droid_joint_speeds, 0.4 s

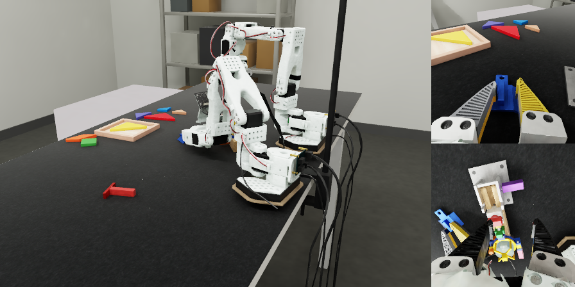R joints 15 -4 4 89 -135, 172 -174 109, 2 0 -100, -90 -44 -2, 36. L joints 30 49 34 -70 -86, 240 -71 22, 79 -57 -23, -58 -81 0, 17. Camera -224 738 340, 42 -84 -35, -89 -45 0

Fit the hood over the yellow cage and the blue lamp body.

[0.00, 0.00, 0.00, 0.00, 0.00, 0.68, 0.00, 0.04, -0.04, -0.05, 0.00, 1.00]
